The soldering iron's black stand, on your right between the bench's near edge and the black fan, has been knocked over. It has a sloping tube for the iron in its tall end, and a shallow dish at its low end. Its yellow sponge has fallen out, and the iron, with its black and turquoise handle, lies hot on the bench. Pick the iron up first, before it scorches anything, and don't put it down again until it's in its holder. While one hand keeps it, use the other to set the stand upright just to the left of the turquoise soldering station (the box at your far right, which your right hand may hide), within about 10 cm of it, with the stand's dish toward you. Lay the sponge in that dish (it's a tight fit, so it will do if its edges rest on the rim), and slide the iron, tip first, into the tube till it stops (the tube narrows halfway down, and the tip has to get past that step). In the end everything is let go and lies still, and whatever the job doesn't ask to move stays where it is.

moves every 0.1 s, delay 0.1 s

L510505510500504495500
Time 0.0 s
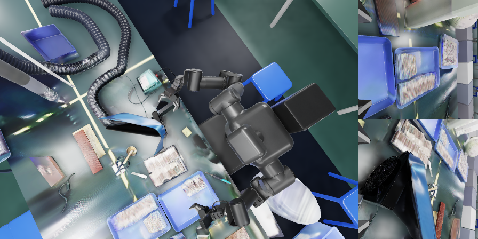C580 R476828325456560433418503557107e583808358 L515828159426558467459498591107e620824203

L520511521500509489500
L517508517500508491500
L518507515499507491495
L523511518499508488495
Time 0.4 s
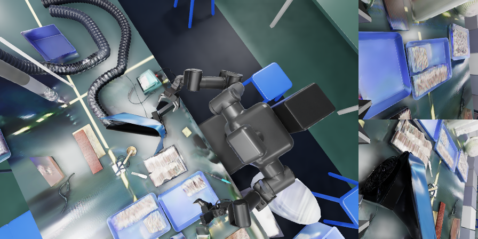C580 R476828325456560433418503557107e583808358 L521832168430567476469503595106e624821196

L520510513499507490500e519481464
L521510514499508489500e517480466
L524513520500510487500
L517510514500507491500
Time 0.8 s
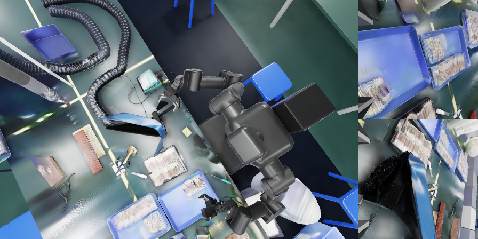C580 R476828325456560433418503557107e583808358 L531836175440578484483507598102e630814183

L517509515499507491495e507484479
L522511522500510488495e508476471
L517510515499508490500
L516510516499507491500
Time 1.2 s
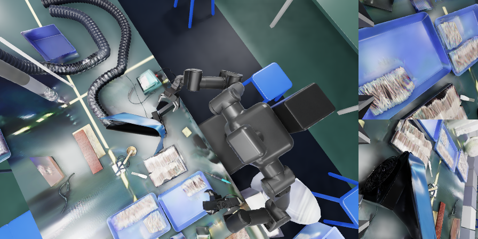C580 R476828325456560433418503557107e583808358 L538840182449586489495510599097e632806174

L521512522500509489500e502473472
L517510517500508491500e502472473
L519509516499509490495
L522511523500510488495
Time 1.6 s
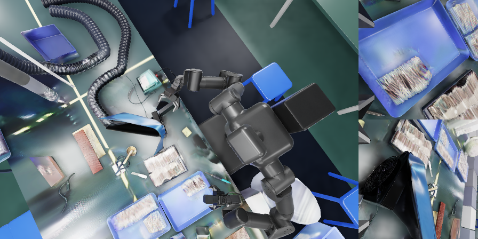C580 R476828325456560433418503557107e583808358 L546843190461592494507509599096e632798165

L517509517500507491500
L517509517500508491500e490482484
L522511521500510488500e484481483
L518508516499508491500
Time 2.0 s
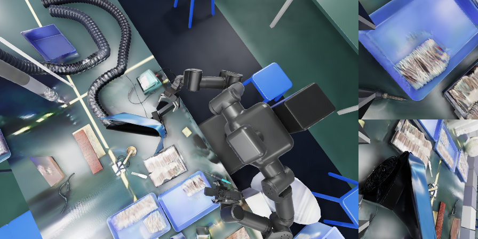C580 R476828325456560433418503557107e583808358 L555847198475597499521507597093e628794161

L516509515499507492494
L518509517500508490494
L517509519500508490500e481492492
L508505510500504495500e487487491
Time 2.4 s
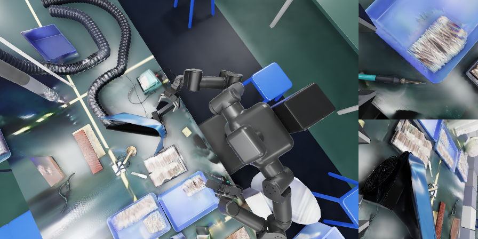C580 R476828325456560433418503557107e583808358 L561851205488599500531504595087e622792159

L508503506500504496500
L509504507499504496500
L509505509500504496500
L507504508500503496500e489491494
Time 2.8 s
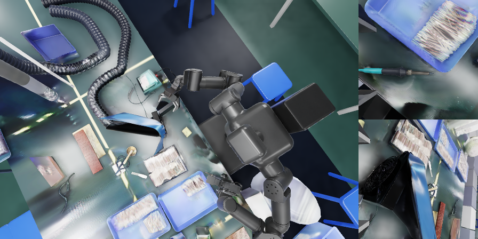C580 R476828325456560433418503557107e583808358 L565853208493600500537502593087e618789157

L505503505500503497500e488488492
L504501503499503498500
L505502504499502497500
L505503506500502497500
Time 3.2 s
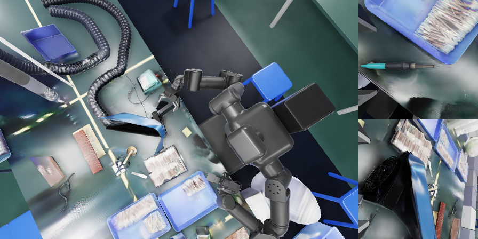C580 R476828325456560433418503557107e583808358 L567853210498600500540501592087e615787155

L504503504e491490495
L502501502e493489494
L500499498
hold
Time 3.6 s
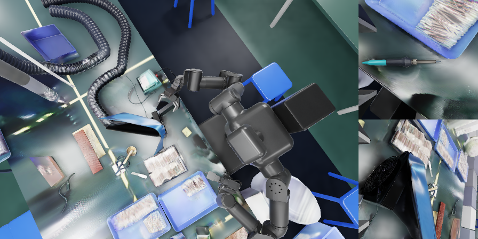C580 R476828325456560433418503557107e583808358 L568854211499600500541500591087e613785154

hold
hold
L499514502500500500472
L498529503500499500471
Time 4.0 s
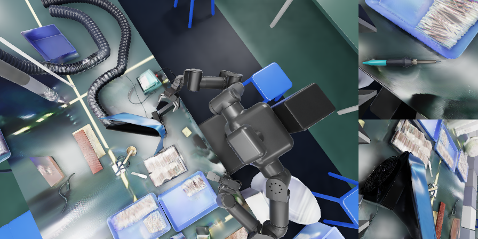C580 R476828325456560433418503557107e583808358 L567856211499600500541501591080e612786155

L500527504501498499479
L501523503501499499487e497505503
L499522502500499499491e495504502
L500520501499500499494
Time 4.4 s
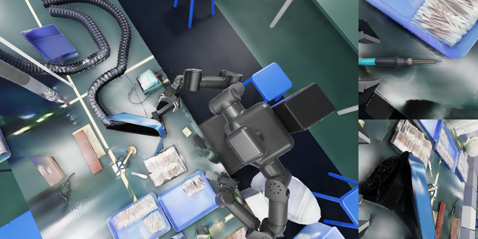C580 R476828325456560433418503557107e583808358 L567867212499600500539500592052e612789157

L500515501
L502512502
L501511501
L501509501
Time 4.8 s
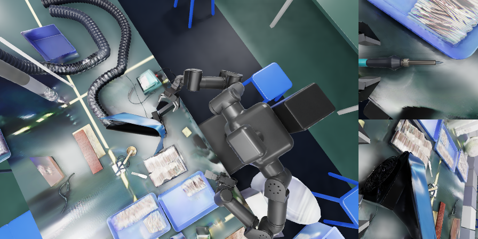C580 R476828325456560433418503557107e583808358 L567872212499600500539501592051e611791158

L501508501
L501508501
L502508501
L502508501
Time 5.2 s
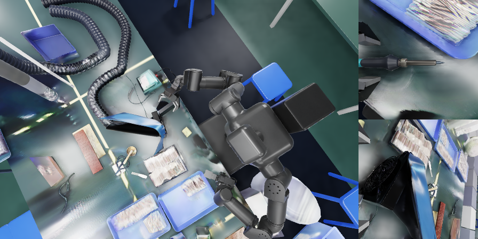C580 R476828325456560433418503557107e583808358 L567875212499600500539501592051e611792159

L501506501
L501503501
hold
hold
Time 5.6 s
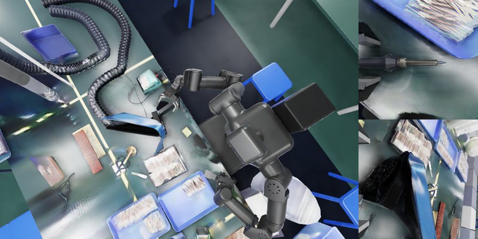C580 R476828325456560433418503557107e583808358 L567876212500600500539500592051e612793159

hold
L501501501501499500460
L500500500501499500460
L500500499500500500460
L499499500500500500479
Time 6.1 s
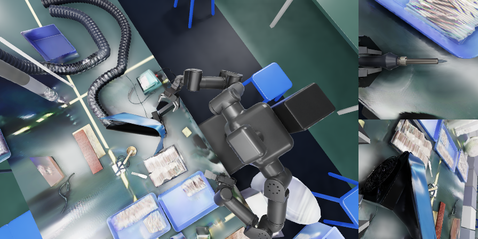C580 R476828325456560433418503557107e583808358 L567877212500600500539500592021e612793159

L499500500500500500479
L499500500500500500479
L500476502
L501452504
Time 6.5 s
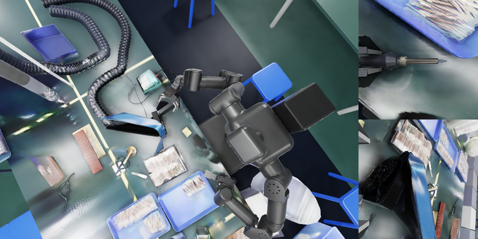C580 R476828325456560433418503557107e583808358 L568873213501600500538499592021e611792158

L498456503
L496470501
L497478501503493500490
L496481500507486500490
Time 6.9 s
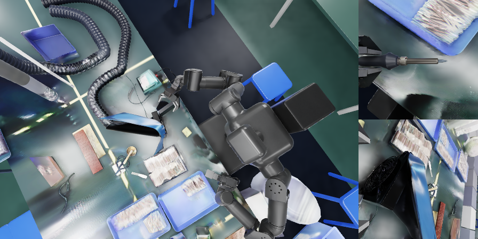C580 R476828325456560433418503557107e583808358 L567858214501600502535497594021e612786155

L494483498508483500490e515481491
L493484499508483499490e514482492
L491486497508483499490
L489487497508483499490
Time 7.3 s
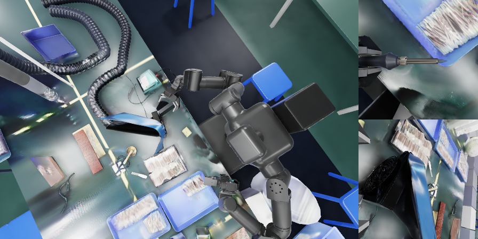C580 R476828325456560433418503557107e583808358 L564852214500599515511485598021e617780152

L488488496508483499490
L487489496508483499490
L488491496508482499490
L490494497508482499490
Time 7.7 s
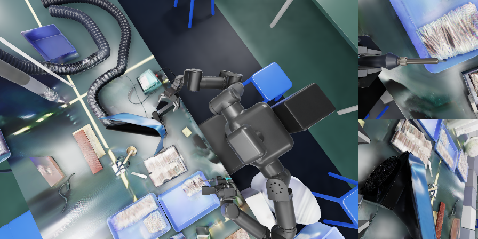C580 R476828325456560433418503557107e583808358 L559847213495596527486473595021e623777151

L491495497508483499490
L491495497508483499490
L491495497508483499490
L492494498508483498490
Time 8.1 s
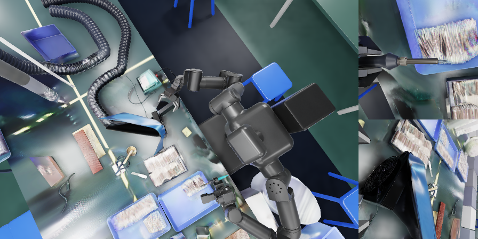C580 R476828325456560433418503557107e583808358 L554845212489593536463462585021e628774151

L492494498509483498490
L492494498509483499490
L496497498505490499490
hold
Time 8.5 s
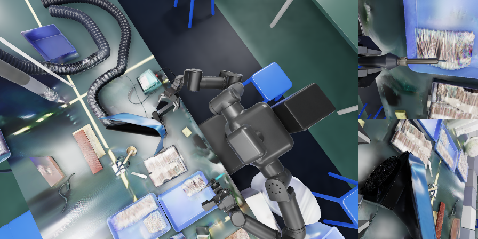C580 R476828325456560433418503557107e583808358 L551843212482589543446455571021e632772151

hold
hold
R503504504501502499500
R506507508502503499500
R508509510502504498500
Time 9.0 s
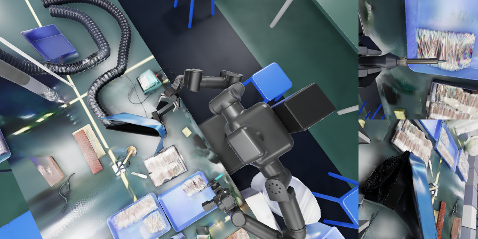C580 R477829326455561435419503559107e585806358 L551843212482588543445455570021e632771151

R508509510502504498500e514486509
R508509510502504498500e515482513
R510510511503503498500
R507507507502502499500
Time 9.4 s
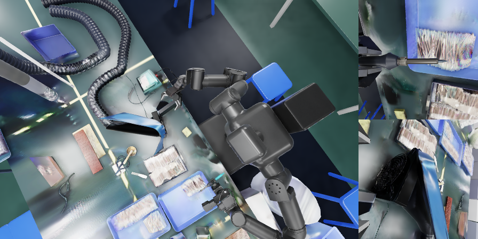C580 R480833330453564439423503563107e589802360 L551843212482588543445455570021e632771151

R507507507502503499494
R507508508502504499494e511484510
R508509509502504498495e511480513
R511511511503503497500
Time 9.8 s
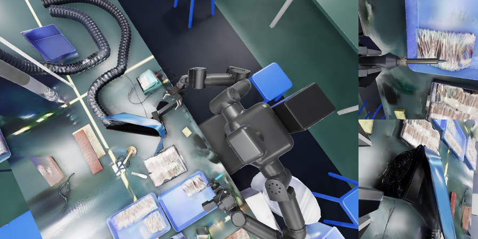C580 R482835333451566443426503567101e594799361 L551843212482588543445455570021e632771151

R510510510502503498500
R509510509502503498500e510485506
R506507507502503498500e506483512
R508508507502502498500
